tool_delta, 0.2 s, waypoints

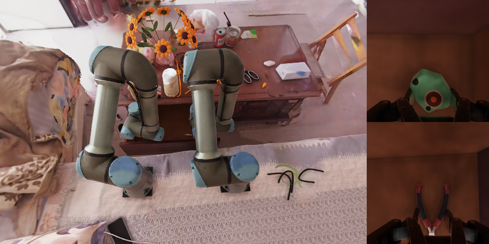R 59 1220 543, 1 100 -6, -5 -6 -100, 45. L -276 1207 543, 0 100 -5, -100 0 -4, 62. Camera 1409, -2 89 46, 100 2 0

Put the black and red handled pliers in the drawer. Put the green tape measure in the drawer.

R500500500500500500517 L500500500500500500516
